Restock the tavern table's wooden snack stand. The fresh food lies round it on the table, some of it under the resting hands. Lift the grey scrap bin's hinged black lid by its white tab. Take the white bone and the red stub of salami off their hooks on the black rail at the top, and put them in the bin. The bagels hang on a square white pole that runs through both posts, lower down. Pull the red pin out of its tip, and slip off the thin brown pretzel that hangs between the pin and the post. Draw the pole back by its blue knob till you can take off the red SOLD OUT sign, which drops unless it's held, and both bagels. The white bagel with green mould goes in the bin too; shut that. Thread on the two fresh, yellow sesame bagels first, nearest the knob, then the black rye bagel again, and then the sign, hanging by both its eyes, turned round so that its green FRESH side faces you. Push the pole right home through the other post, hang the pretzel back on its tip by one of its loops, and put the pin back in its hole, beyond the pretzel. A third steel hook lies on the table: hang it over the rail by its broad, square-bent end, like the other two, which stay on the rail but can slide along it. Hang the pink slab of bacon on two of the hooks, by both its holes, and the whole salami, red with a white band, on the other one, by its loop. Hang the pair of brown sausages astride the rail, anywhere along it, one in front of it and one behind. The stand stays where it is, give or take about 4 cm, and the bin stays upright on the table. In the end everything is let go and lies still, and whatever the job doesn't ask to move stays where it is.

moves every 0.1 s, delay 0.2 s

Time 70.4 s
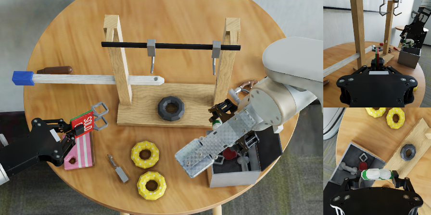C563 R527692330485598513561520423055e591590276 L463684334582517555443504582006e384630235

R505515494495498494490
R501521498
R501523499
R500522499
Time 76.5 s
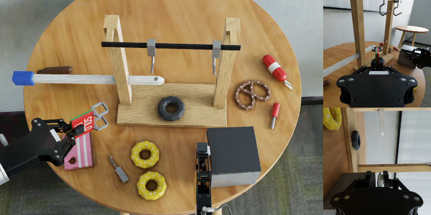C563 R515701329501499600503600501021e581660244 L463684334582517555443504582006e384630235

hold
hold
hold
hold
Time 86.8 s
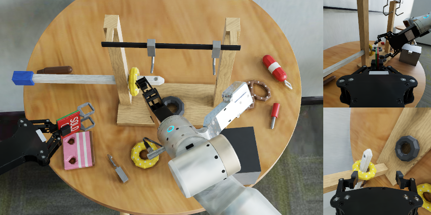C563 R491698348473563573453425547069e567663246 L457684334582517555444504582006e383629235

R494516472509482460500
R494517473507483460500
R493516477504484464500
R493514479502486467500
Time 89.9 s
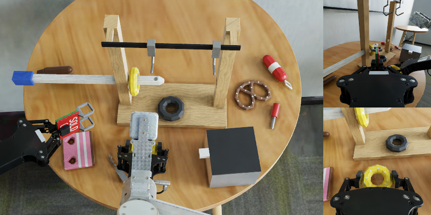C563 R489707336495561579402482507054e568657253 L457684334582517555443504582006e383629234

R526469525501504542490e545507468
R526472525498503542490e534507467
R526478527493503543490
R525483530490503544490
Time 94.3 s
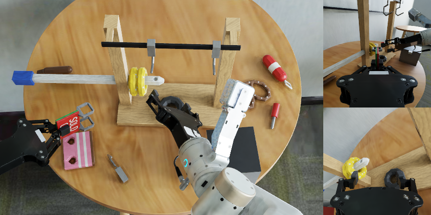C563 R502699352480546586412453504069e581657250 L457684334582517555443504582006e383629234

R498518504500496471500
R498512503499497481500
R501505503500498490500
R499500502
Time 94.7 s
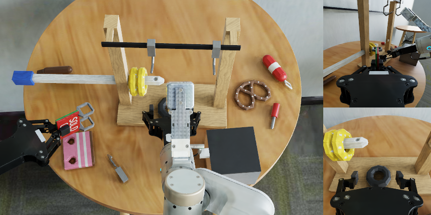C563 R502707352497553585400498498069e574654257 L457684334582517555443504582006e383629234

hold
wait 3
R501506505
R500513509
R499514510
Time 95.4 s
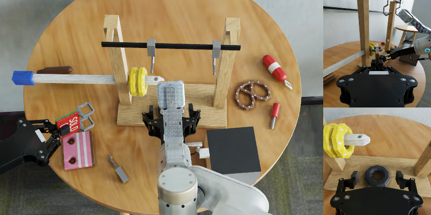C563 R502708354497553585400500497069e571653259 L457684334582517555443504582006e383629234

R499513509
R499507506
R500502502
R498499500
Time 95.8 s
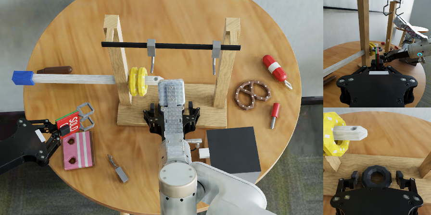C563 R502714357498553585400501497069e569653259 L457684334582517555443504582006e383629234

R498499500
hold
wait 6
R500500500500501501474
R500500500500501501474
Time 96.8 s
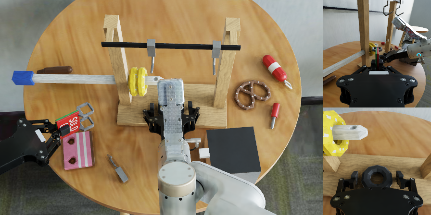C563 R501713357497553585400500497069e568653259 L457684334582517555443504582006e383629234

R501500499499500500483
R501501499499500500491
R501501500500500500491
R501501500500500500491
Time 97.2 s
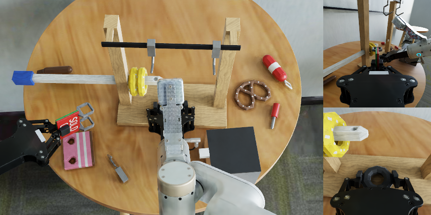C563 R501713357497553585400500497054e568653259 L457684334582517555443504582006e383629234

R501494499
R501488499500501501490
R501481495500506512490
R501478490499510522490
R502481484498514533490
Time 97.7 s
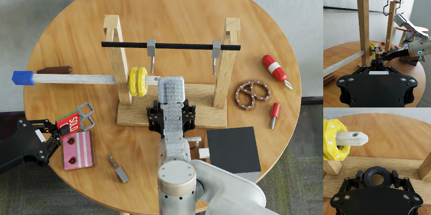C563 R501708357497552585400493500054e570654257 L457684334582517555443504582006e383629234

R501482482498517542490
R502487486497517546490
R503491491497515546490
R507493500497512546490
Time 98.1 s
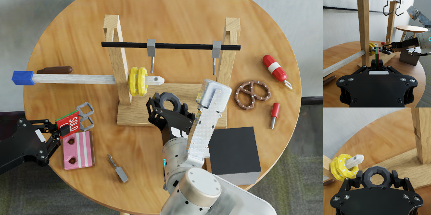C563 R500699352486548587423440521054e575660248 L457684334582517555443504582006e383629234

R507495506496509546490e495518462
R510496517495503538490e495511476
R509498523495498532490
R511497524498497520490
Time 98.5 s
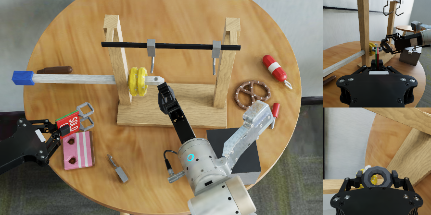C563 R500695354466536587477407530054e575666236 L457684334582517555443504582006e383629234

R508499520499497511490
R504498512500498506490
R503498505
hold
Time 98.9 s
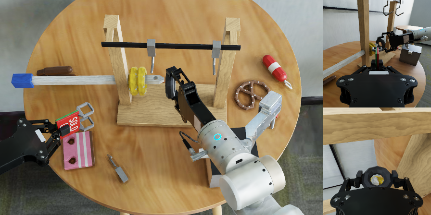C563 R503694362455529585496405531054e574666237 L457684334582517555443504582006e383629234

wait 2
R495501502499498500490
R491501503499497500490
R484500504
R477501502
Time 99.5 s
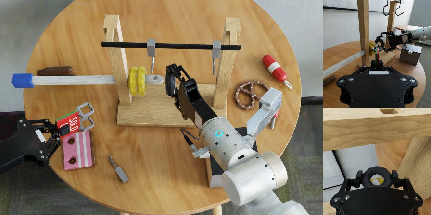C563 R502694363453530583495405531054e573666238 L457684334582517555443504582006e383629234

R477502500
R482504500
R492503500
R497501500
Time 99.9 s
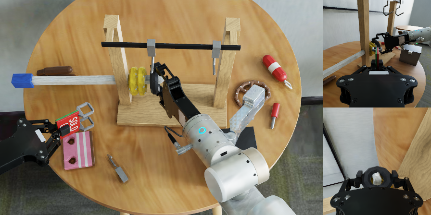C563 R494695363453530583495405531054e569665240 L457684334582517555443504582006e383629234

hold
hold
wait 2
R500500500500500500518
R500500500500500500518
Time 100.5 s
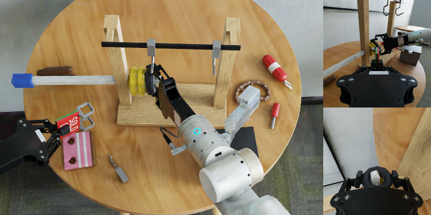C563 R493695363453530583495405531054e567665241 L457684334582517555443504582006e383629234

R500500500500500500513
hold
hold
hold
